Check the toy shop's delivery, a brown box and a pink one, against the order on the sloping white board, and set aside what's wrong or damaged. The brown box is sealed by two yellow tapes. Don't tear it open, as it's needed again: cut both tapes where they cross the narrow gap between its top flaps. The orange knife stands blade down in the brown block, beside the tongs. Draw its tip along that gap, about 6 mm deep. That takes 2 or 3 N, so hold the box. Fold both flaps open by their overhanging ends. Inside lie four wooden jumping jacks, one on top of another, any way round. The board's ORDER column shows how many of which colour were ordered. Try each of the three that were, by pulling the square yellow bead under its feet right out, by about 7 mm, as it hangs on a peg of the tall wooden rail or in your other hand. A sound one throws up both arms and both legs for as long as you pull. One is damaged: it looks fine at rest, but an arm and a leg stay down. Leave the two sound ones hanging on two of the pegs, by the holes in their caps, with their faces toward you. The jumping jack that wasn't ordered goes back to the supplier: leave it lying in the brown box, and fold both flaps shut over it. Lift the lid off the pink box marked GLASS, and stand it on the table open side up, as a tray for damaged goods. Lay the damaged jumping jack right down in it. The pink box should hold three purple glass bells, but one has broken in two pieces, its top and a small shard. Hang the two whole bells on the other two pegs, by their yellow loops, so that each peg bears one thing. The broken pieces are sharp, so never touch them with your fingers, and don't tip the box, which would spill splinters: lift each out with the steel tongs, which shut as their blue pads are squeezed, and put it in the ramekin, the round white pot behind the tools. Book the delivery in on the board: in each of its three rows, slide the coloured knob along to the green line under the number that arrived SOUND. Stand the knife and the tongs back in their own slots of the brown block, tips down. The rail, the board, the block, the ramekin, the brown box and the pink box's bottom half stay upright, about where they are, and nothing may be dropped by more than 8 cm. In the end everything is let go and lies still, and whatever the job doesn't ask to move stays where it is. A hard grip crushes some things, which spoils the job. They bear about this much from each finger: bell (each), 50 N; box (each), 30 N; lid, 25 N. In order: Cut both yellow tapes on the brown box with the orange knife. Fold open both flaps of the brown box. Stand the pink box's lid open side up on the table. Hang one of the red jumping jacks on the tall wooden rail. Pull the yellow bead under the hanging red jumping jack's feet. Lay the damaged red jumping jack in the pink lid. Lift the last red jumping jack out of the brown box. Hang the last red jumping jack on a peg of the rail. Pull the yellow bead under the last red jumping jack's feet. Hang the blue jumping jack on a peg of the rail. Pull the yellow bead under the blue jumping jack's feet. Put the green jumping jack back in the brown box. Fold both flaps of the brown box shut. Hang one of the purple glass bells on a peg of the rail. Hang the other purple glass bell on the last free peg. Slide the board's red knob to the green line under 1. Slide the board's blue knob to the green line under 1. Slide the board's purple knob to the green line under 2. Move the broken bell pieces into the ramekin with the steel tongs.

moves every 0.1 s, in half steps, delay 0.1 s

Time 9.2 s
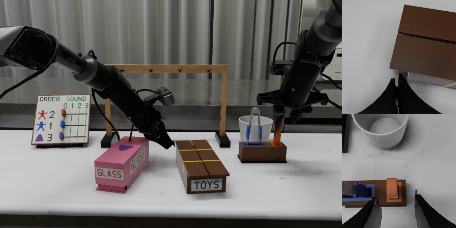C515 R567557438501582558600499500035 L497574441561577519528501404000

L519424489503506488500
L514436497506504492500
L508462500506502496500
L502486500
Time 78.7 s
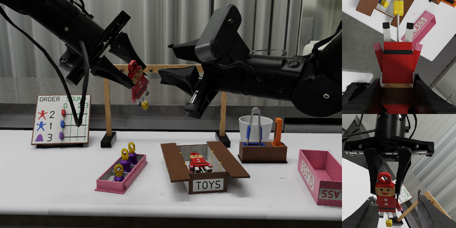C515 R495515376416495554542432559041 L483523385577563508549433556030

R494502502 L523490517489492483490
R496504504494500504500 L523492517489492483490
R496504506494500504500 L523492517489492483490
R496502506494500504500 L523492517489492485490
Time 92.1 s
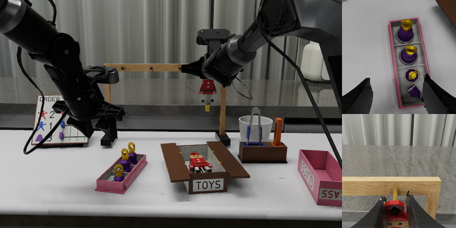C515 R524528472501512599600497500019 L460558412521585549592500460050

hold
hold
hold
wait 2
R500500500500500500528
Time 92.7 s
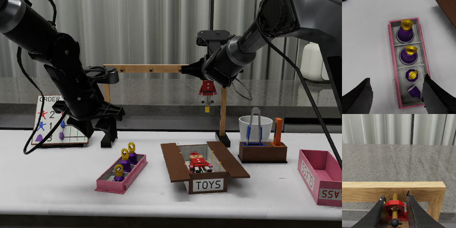C515 R524528473501513599600498500019 L460558412521585549592500460050

R500500500500500500528
R500500500500500500520
hold
hold
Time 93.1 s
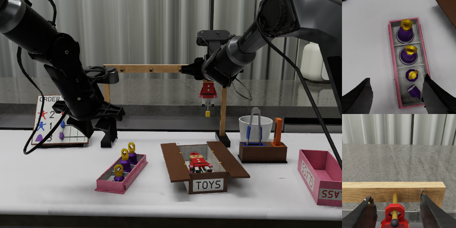C515 R524528473501512599600498500045 L460558412521585549592501460050

hold
hold
R496500472
R493500442502498500500
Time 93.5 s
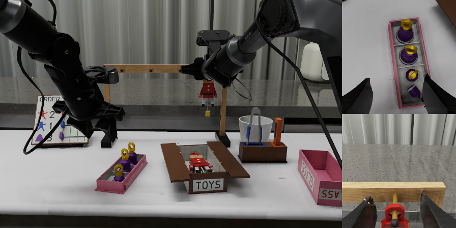C515 R524528472501513599600498499046 L460558412521585549592501460050

R494524434496500502492
R489542441492500502492
R490568466486502501488
R491586486482504501492
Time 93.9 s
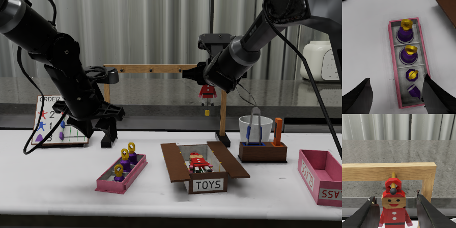C515 R524532464502515599600499498037 L460558412521585549592501460050

R496590500482506503495
R496582502484506501500
R496574502486504499500
R494560502488502497500
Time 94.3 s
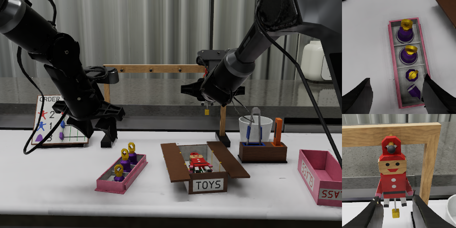C515 R524545463505524597600501495031 L460558412521585549592501460050

R494550504492502496500
R494544502492502498500
R492538502494500498500
R492532500494500498500
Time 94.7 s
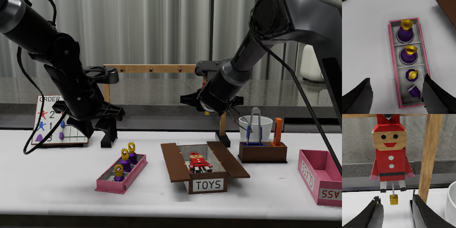C515 R524551463507528596600500493031 L460558412521585549592501460050

R492528500
R494528500496500498500
R494528500496500498500
R494528500494500498500
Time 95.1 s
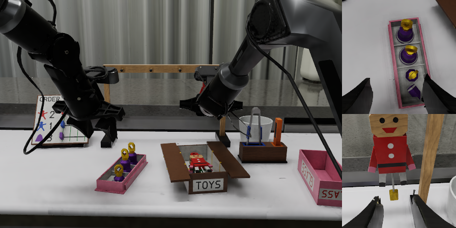C515 R524554464507530595600500492031 L460558412521585549592501460050

R494520500
R492514498
R492512498
R492512498
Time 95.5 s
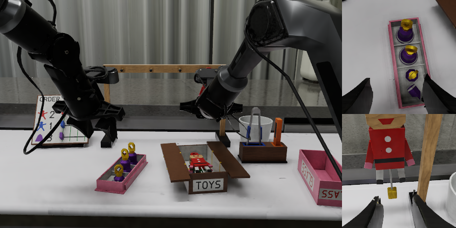C515 R525555464508531595600500491031 L460558412521585549592501460050

R492512498
R492512496
R492510496
R494508498
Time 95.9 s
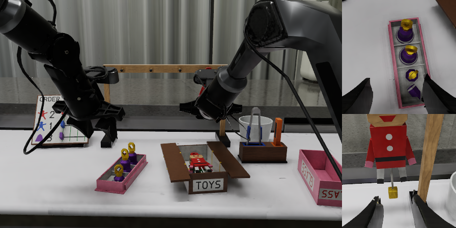C515 R524556464508531595600500492031 L460558412521585549592501460050

R496506498
R498504498
hold
hold
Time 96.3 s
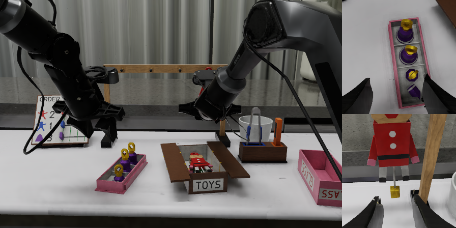C515 R524557464508532595600499492031 L460558412521585549592501460050

R503508514
R506512528500502500500
R506512536
R508506528
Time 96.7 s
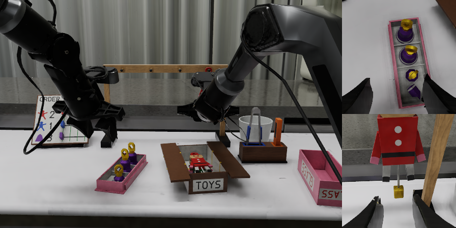C515 R522559467507532594600499493031 L460558412521585549592501460050

R513504523
R513500521
R513500523
R513498521500506502500
